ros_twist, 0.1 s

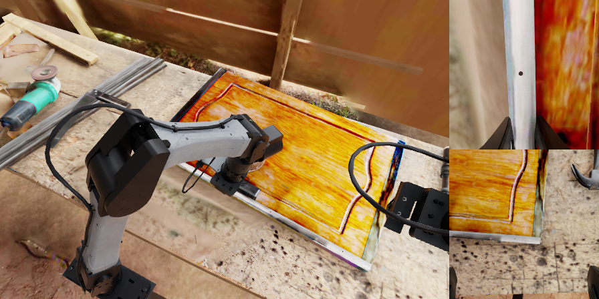R 277 -276 304, 45 2 -89, -1 -100 -2, 98. L 323 81 44, -1 24 -97, 99 -10 -4, 18. Camera 27 -60 691, 51 24 -82, 43 -90 0

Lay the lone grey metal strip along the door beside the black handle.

right_twist: {linear: {x: 0.000, y: 0.000, z: 0.000}, angular: {x: 0.00, y: 0.00, z: 0.00}}
right_gripper: {position: 0.098}
left_twist: {linear: {x: 0.003, y: 0.004, z: 0.001}, angular: {x: 0.00, y: 0.00, z: 0.00}}
left_gripper: {position: 0.000}
